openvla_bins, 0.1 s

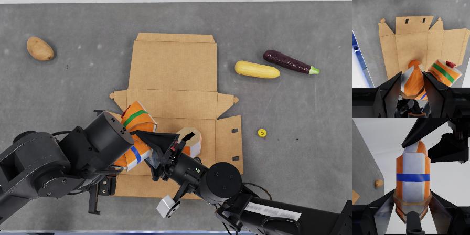R -72 47 665, -85 -52 10, 21 -51 -83, 50. L -121 76 631, 12 4 99, 8 -100 3, 34. Camera 848, -1 -46 -89

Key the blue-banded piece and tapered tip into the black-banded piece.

128 127 127 141 125 133 22 128 128 128 114 131 123 0
